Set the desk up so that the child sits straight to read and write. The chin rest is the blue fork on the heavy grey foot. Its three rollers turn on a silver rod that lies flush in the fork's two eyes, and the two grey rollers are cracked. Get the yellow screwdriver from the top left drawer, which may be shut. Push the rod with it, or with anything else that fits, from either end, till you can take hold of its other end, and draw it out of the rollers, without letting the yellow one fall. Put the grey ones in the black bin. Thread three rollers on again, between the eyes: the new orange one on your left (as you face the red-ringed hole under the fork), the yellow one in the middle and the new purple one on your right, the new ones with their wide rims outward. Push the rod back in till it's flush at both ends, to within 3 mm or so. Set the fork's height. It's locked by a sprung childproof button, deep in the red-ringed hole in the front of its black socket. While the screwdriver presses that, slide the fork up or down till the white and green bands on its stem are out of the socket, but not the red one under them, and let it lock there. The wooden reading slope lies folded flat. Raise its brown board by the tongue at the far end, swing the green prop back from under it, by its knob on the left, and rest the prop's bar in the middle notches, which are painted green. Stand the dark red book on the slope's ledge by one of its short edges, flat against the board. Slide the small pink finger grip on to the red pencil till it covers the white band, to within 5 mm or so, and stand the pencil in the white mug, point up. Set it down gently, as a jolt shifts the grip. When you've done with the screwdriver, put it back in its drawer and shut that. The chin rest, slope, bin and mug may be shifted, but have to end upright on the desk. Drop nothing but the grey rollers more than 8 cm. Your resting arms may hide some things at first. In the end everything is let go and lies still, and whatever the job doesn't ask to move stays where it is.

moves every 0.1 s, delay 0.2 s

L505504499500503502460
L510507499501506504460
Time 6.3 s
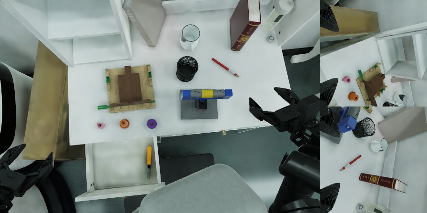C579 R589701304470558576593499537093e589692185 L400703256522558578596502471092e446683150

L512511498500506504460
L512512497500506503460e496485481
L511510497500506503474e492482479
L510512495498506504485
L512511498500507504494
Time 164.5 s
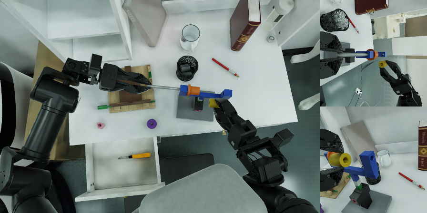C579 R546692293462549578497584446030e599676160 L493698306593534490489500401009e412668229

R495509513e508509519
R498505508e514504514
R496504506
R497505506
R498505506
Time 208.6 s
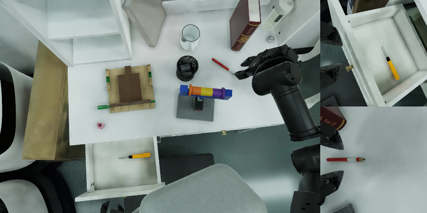C579 R585741337472594521440500420045e611674244 L451766197495588547594520472036e419638132

L500504500
L500504500
L500503500
hold
hold
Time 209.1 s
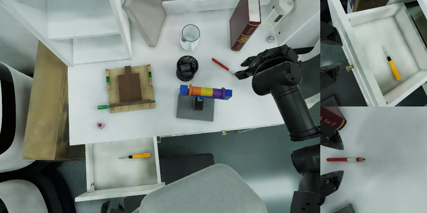C579 R585741337472594521440500420045e611674244 L451768197495588547594520472036e419639132

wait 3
R501502500
R501505501
R500506500
R500506499
R501506499
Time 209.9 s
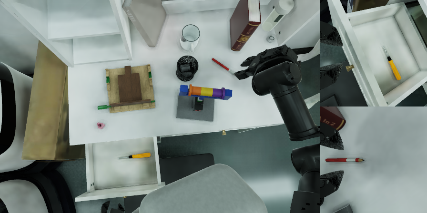C579 R585742338473594521440500420045e611674244 L451768197496588547594520472036e419640132

R501506499
R501506500
R500506500
R501506499
R501506499
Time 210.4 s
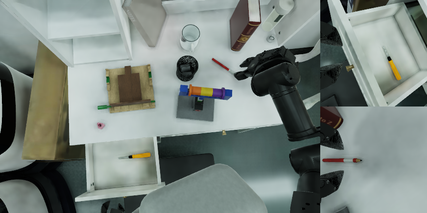C579 R585745338473594521440500420045e610675244 L451768197496588547594520472036e419640132

R501506499
R500506500
R501506500
R501505499
R501505499
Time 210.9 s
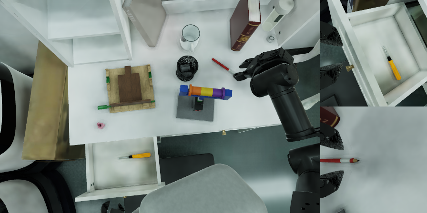C579 R585747338473594521440500420045e609675244 L451768197496588547594520472036e419640132

R500506499
R500506499
R500506499
R500506499
R500506499
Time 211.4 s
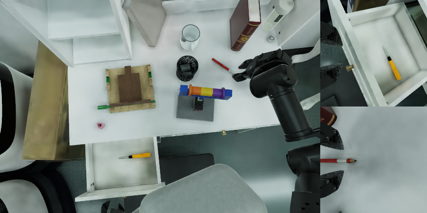C579 R585750338473594521440500420045e609676244 L451768197496588547594520472036e419640132

R501506500
R501506499
R501506499e494504499
R500506500e494505499
R500507499
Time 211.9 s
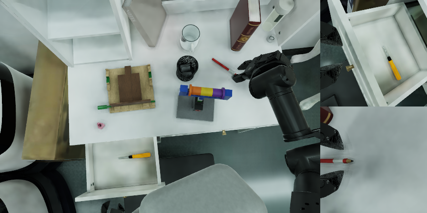C579 R586753338473594521440501420045e607677244 L451768197496588547594520472036e419640132

R501505499
R501502499
R501499499
hold
hold
